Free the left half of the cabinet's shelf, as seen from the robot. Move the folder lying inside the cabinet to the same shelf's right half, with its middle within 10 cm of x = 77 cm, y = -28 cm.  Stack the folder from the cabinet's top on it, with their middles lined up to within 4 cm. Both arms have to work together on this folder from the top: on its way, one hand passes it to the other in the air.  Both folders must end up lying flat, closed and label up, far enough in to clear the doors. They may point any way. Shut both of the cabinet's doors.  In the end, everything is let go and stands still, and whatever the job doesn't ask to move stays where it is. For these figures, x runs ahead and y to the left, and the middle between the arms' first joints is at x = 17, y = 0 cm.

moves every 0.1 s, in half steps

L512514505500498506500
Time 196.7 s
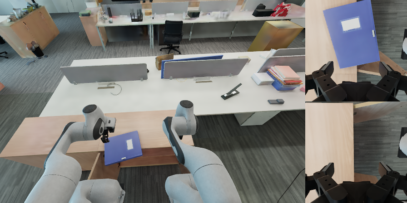C551 R540711344498600496506496400085e547623229 L418709339501600499504499400085e423623222

L523528511499496512500
L541550516499490522500
L553570521498488530500
L551574517498488530500
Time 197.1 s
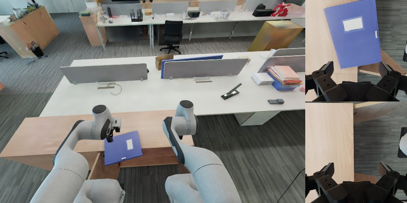C551 R540711344498600496506496400085e547623229 L424714342492600499508500400085e425622226

L551578515500488532500
L549580513502488532500
L552582511504486534500
L538564508505490526500
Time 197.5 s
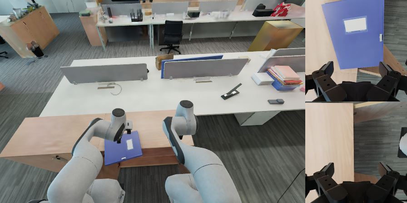C551 R540711344498600496506496400085e547623229 L433725344477597499512502401085e428619234

L538566504507490526500
L538568502511488527500
L542576500512486531500
L534564498509490524500
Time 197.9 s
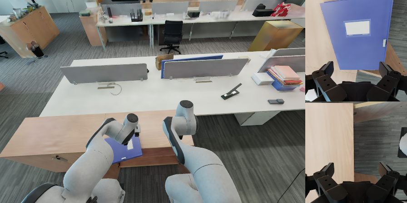C551 R540711344498600496506496400085e547623229 L440734344465593502516508402085e432617242

L536566492513490525500
L539568488517490525500
L545572484521488527500
L550576473525490527500
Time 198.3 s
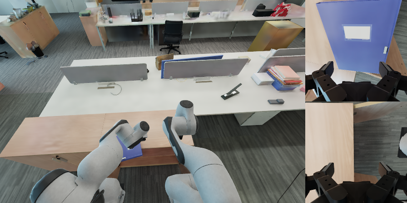C551 R540711344498600496506496400085e547623229 L446743341452587508519519404085e435617250

L550578465527492525500
L546570464527492521500
L538568456531492520500
L531564446535492520500
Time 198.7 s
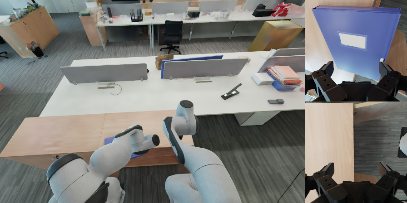C551 R540711344498600496506496400085e547623229 L454752335441579519518536408085e437617260

L522552453531494516500
L517552443535496514500
L511550439541498514500
L506552432547500513500
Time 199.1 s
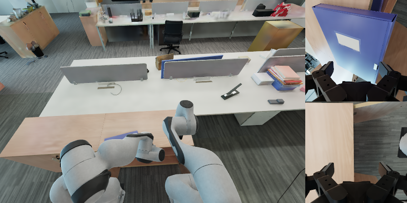C551 R540711344498600496506496400085e547623229 L456758328435568533515555417085e437619272

L506556426552504511500
L502556432552506507500
L493556442552508505500
L490544461538506504500
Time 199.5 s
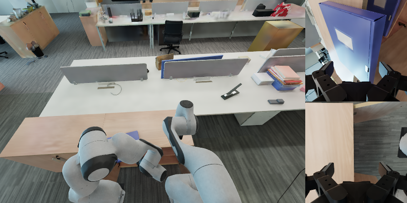C551 R540711344498600496506496400085e547623229 L457765318434554552510574434085e441625289

L483542473536506504500
L483536485534506504500
L484532491536506502500
L492526494526506501500
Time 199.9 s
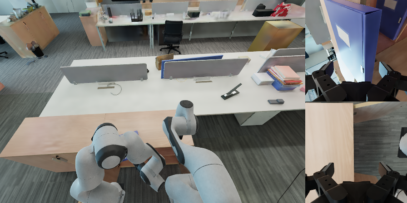C551 R540711344498600496506496400085e547623229 L454769315435544561507584446085e449632298

L494524496524506501500
L496520500522506501500
L494518504522506501500
L494520502522506501500
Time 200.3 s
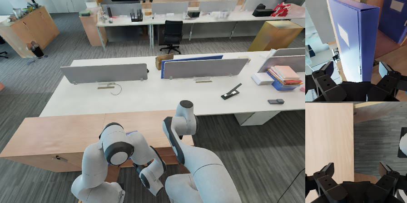C551 R540711344498600496506496400085e547623229 L452772314436538566505589454085e455638302

L492520502524506501500
L494518502522506501500
L498514502516506501500
L502510502510504501500
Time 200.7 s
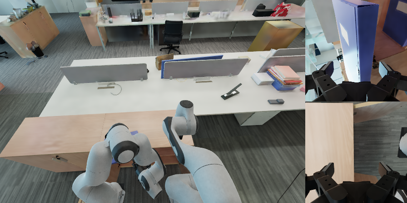C551 R540711344498600496506496400085e547623229 L451774314437533570504592461085e460643304

L504506504508504500500
L504502506506504500500
L504500506506504500500
L502502504
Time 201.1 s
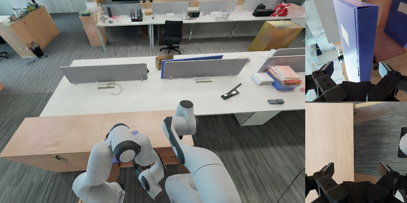C551 R540711344498600496506496400085e547623229 L451774315437531571504593463085e461644305

hold
hold
hold
hold
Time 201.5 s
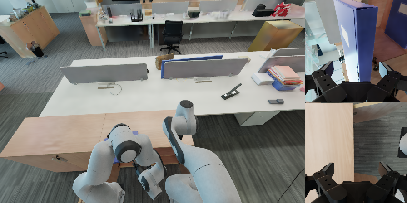C551 R540711344498600496506496400085e547623229 L451774315438530572503593464085e462645305

hold
hold
L495506490506502500500
L487512477512504501500
L481522475520508501500
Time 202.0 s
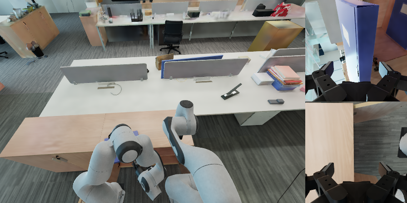C551 R540711344498600496506496400085e547623229 L450775314438528574503594467085e464648305

L475530477528510501500
L470534498534510502500
L467534518540510502500
L464530538538508504500
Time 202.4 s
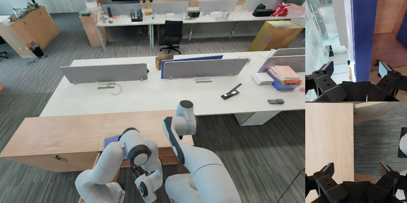C551 R540711344498600496506496400085e547623229 L446778314443513581501599484085e474658305

L461528550536506504500
L463522550526504501500
L467516550520502501500
L472508541510500501500e506516504
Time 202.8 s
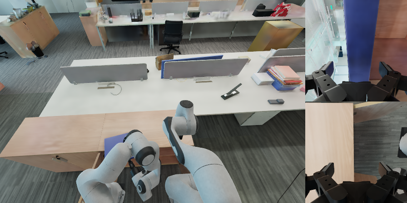C551 R540711344498600496506496400085e547623229 L440781322446501584499600499085e479668307

L476502535e498498500
L489500521500500498460
L496502508498500498460
L500502500496500496460
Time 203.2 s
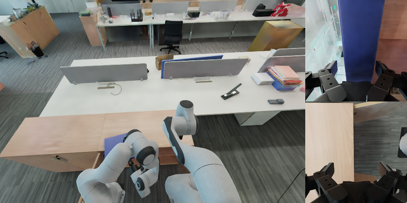C551 R540711344498600496506496400085e547623229 L437781326446498584498600502067e478669308

L502502496496500496460
L500502496496498498460
L500502496496498498460
L498500498496498498460
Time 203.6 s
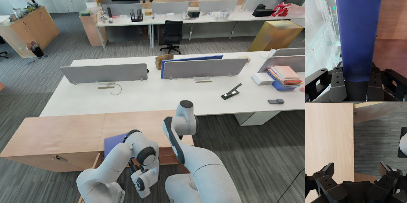C551 R540711344498600496506496400085e547623229 L438782326446499584500600501035e479669307

L498494500498498500465
L498492502498498500465
L498492500498500500465
L498494500
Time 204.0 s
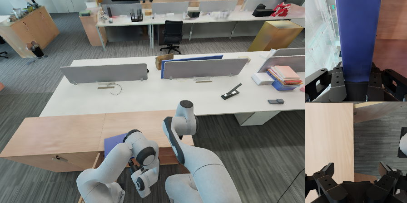C551 R540711344498600496506496400085e547623229 L438782326446500584500600501035e479669307

L498494498
L500496498
hold
L500478500
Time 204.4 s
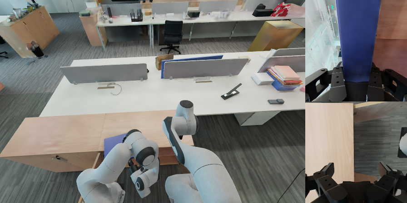C551 R540711344498600496506496400085e547623229 L437781326446501584501600499035e478667306

L502456500
L508430508498500500490
L513410515494500500490
L513406519492498498490
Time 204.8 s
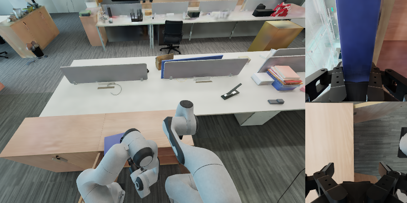C551 R540711344498600496506496400085e547623229 L439774327448502585500600498035e475659304

L517402529488498495490
L518400539486498495490
L522400545484500493490
L516418541488502495490e402378425
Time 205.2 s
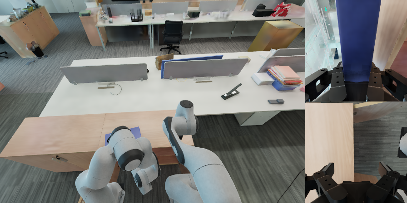C551 R540711344498600496506496400085e547623229 L442764330447508584501600491035e465642298

L520418545486506495490
L526420547482508495490
L533416554480508493490
L524428545486506495490
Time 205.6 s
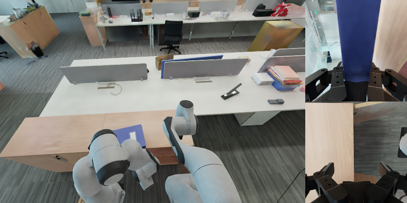C551 R540711344498600496506496400085e547623229 L447755337449520584505598479035e451626283

L526420547486508495490
L528420548484512493490
L535416550480514493490
L526424543488510495490
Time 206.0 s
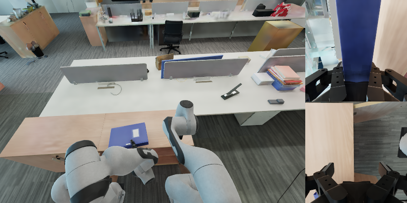C551 R540711344498600496506496400085e547623229 L453746342455532583507594468035e438618267

R494510498498498500500 L522414545486512493490
R490522493498496502500 L518414545482512493490
R486532491496494502500 L518410547476512491490
R473556487494490504490 L513398549477516489490
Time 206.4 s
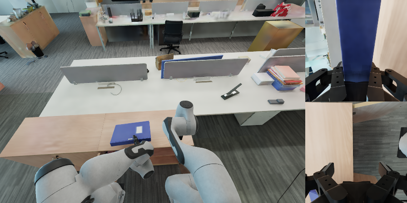C551 R540712343498600495506496400085e547623229 L458739347462542582508590457035e428616252

R461576482492486506490 L510392547475518485490
R459574484492486506492 L502408536481514487490
R455582480490484507490 L492418530483514489490
R453584479490484507490 L487430525485514489490
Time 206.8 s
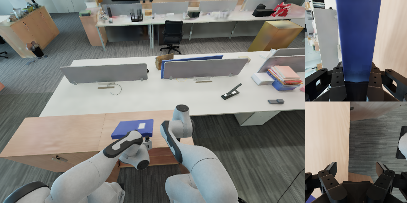C551 R536722340497600491512491401070e548621233 L463725352476557579509582444035e415618237

R449592477489482509490 L485438525483514489490
R459572482492486508500 L481454521488508491490
R457574480492486508491 L479456523488508491490
R455576478492486508491 L479460523488510491490
